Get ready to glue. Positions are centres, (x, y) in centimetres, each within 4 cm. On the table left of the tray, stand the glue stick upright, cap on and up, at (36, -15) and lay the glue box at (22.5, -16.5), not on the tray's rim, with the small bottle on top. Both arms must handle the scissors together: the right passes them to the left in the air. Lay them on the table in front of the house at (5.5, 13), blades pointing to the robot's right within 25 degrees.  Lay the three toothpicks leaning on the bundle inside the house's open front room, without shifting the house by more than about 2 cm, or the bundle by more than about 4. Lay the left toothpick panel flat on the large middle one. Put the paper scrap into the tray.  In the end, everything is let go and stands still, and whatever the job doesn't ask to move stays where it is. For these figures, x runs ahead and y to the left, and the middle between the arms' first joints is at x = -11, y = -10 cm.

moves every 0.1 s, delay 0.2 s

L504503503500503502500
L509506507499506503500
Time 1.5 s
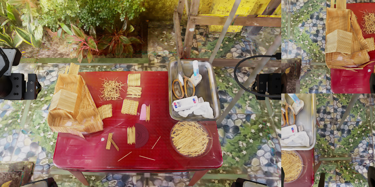C560 R593633328502588548600499497098 L415633329500587549600500499098

L523516513497514506500
L534524519495521509500
L548537524491529511500
L556544528488534512500
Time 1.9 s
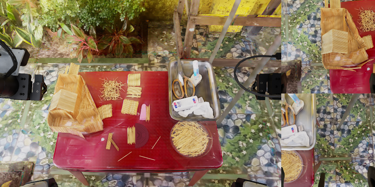C560 R593633328502588548600499497098 L422636331503588546599504486098

L560548528487537513500
L562549527487538513500
L560550525488540513500
L558550526488541513500
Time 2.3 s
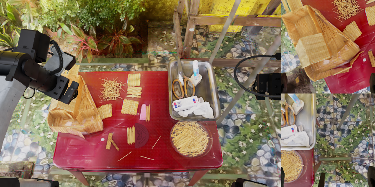C560 R593633328502588548600499497098 L441649337509594532588508453098

L548554527489541515494
L540559526490541517494
L522566517490537518488
L510570511489534519491
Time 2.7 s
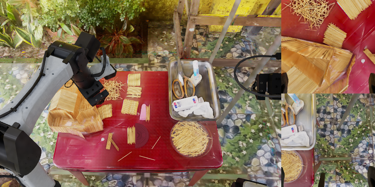C560 R593633328502588548600499497098 L460668344505599513559508419095

L501562504490527516490
L497556497489521515495
L495541493490513511500
L496528492492508508500
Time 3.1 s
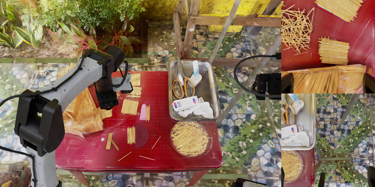C560 R593633328502588548600499497098 L466690348491600503529505404081

L496516492494504505500
L496509493495503504500
L495507493496502503500
L495507493496501503500
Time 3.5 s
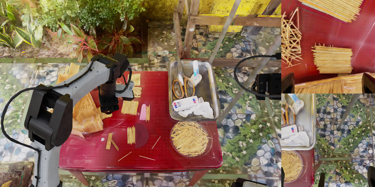C560 R593633328502588548600499497098 L466697348486599499521502402080

L495507492495501503500
L496506492495501503500
L496505492495501503500
L496503493496501502500
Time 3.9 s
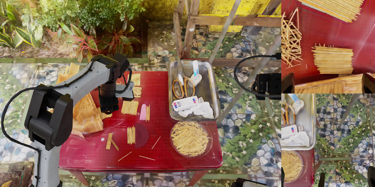C560 R593633328502588548600499497098 L465698347485599499521502402080

L498500495
L499499497
hold
hold
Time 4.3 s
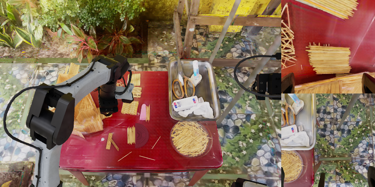C560 R593633328502588548600499497098 L465699346483598496520499402080

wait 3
L505506505503499497500
L509513510506499494500
L509520508505498493500
L509522507505498493500
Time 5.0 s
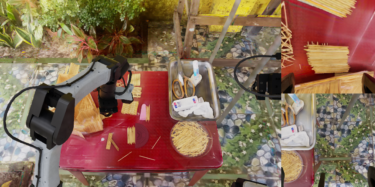C560 R593633328502588548600499497098 L464700346483598495520499402080

L507519505503498494500
L505517503502499496500
L504514502501499497500
L502514499500499498500
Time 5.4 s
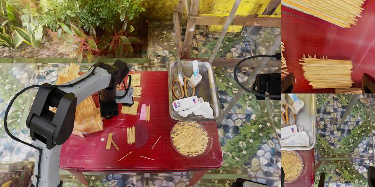C560 R593633328502588548600499497098 L465706346485599497520500402080

L502511500
L503507501
L503504503500498497500
L503505503500498497500
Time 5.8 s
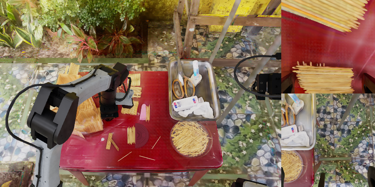C560 R593633328502588548600499497098 L465708345485599497520500402080

L504504503501499497495
L505504502501499497495
L504505502500499497494
L503504501500499498494
L504504500500499498494
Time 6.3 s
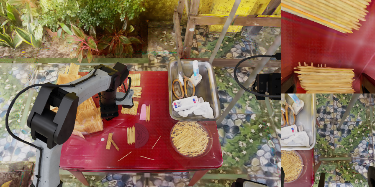C560 R593633328502588548600499497098 L465709345486599497520500402074

L504504500500499498494
L502504500499499498494
L502504500499499499494
L502504499499500499494
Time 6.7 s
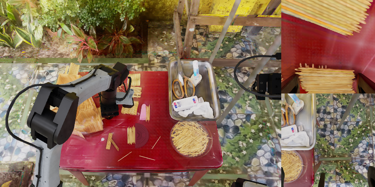C560 R593633328502588548600499497098 L465709346487599498520500402067

L502504499499500499494
L501504499499500499495
L501504499499500499495
L501504499499500499507
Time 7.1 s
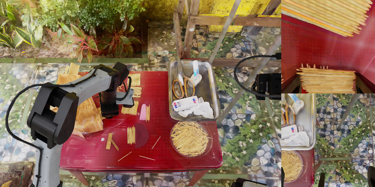C560 R593633328502588548600499497098 L466709346487599498520500402064

L502504499
L502504499
L502504499
L502504499
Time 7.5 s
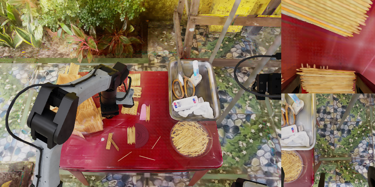C560 R593633328502588548600499497098 L466709346487599498520500402064

L501504499
L501504499
L502504499
L501499499
L500494500
L503495501
L506495502499499500500
L508495504
L509495505500500500500
L505495503
L503495500500500500500
L503490498498500501500
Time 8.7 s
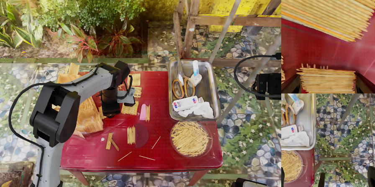C560 R593633328502588548600499497098 L467708347487599496522499402064

L503484496497500501500
L512475497497504501500
L519466499499508500500
L536470503500520497500
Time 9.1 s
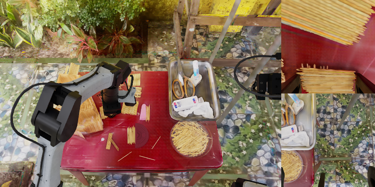C560 R593633328502588548600499497098 L468708346488599495521497402064

L548480505501530495500
L547491504500531496500
L542496503500527497500
L526499504501517499500
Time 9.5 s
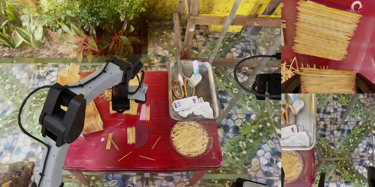C560 R593633328502588548600499497098 L481701349492600499503499400064

L516499506503510501500
L506502505503505502500
L502505507504502503500
L500505506503501503500
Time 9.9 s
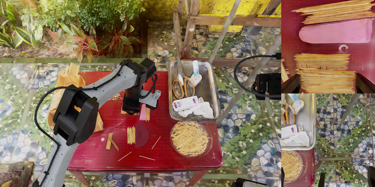C560 R593633328502588548600499497098 L491705348494600499485498401064

L498505503502501504500
L497501502502501504500
L497498502502501503500
L497498502502501503500
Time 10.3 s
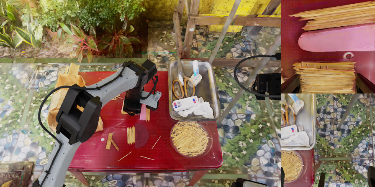C560 R593633328502588548600499497098 L492708349493600499485498401064

L497498502502501503500
L497498502502501503514
L497498502502501503513
L497497502502501502508
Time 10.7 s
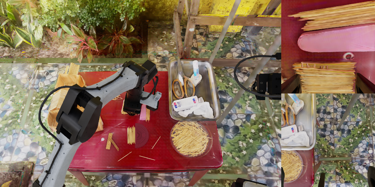C560 R593633328502588548600499497098 L492708349493600499484498401068

L498497502
L498497502
L499497501
L499497500
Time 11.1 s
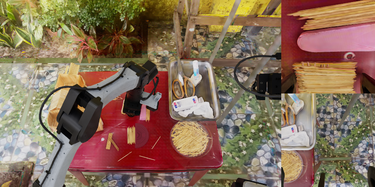C560 R593633328502588548600499497098 L491708349491600500484499401076

L500497500
L500497500
L500498500
L500497500
L500498500
L500498500
L500498500
L500497501
L500497501
L500497501
L501497500
L501497500
L500497500
L500497501
L500498501
L501498501
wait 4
L502492503502499499500
L504486505504498497500
L505474505507491494500
L506465505511484491500
